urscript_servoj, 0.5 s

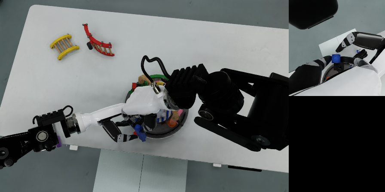R joints 114 -23 -7 92 -54 39 6, 265 30 201, -58 11 -80, 41 89 -18, 14, tips -25 137 200, -32 170 214, -39 127 163, -60 130 156, -82 134 150. L joints -31 49 -29 -112 51 -5 -6, 264 28 170, -46 -89 -3, 88 -46 -9, 33, tips 28 113 189, 30 182 200, 37 127 148, 58 132 142, 80 136 135. Camera 184 -1 773, 29 4 -96, 9 -100 -1
servoj([1.9856, -0.4031, -0.1260, 1.6131, -0.9388, 0.6824, 0.1072]) # right
rq_move(217) # right
set_thumb([-0.025, 0.137, 0.200]) # right
set_index([-0.032, 0.170, 0.214]) # right
set_middle([-0.039, 0.127, 0.163]) # right
set_ring([-0.060, 0.130, 0.156]) # right
set_little([-0.082, 0.134, 0.150]) # right
servoj([-0.5489, 0.8593, -0.5039, -1.9504, 0.8828, -0.0860, -0.1057]) # left
rq_move(162) # left
set_thumb([0.028, 0.113, 0.189]) # left
set_index([0.030, 0.182, 0.200]) # left
set_middle([0.037, 0.127, 0.148]) # left
set_ring([0.058, 0.132, 0.142]) # left
set_little([0.080, 0.136, 0.135]) # left

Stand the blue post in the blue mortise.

rq_move(255) # right
set_index([-0.032, 0.171, 0.214]) # right
servoj([-0.5479, 0.8454, -0.4981, -1.9690, 0.8900, -0.0656, -0.0847]) # left
rq_move(255) # left
set_thumb([0.028, 0.118, 0.189]) # left
set_index([0.030, 0.171, 0.199]) # left
